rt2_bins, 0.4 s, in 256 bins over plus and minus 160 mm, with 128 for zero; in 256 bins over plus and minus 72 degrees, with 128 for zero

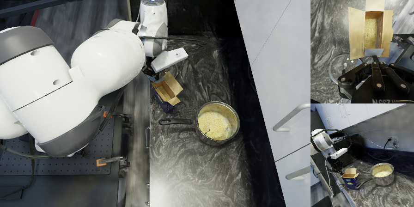R 356 209 145, 4 -11 -99, -86 -50 2, 0. Camera 334 -343 938, 1 47 -88, 100 -3 0

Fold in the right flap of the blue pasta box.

0 136 114 119 130 129 128 254
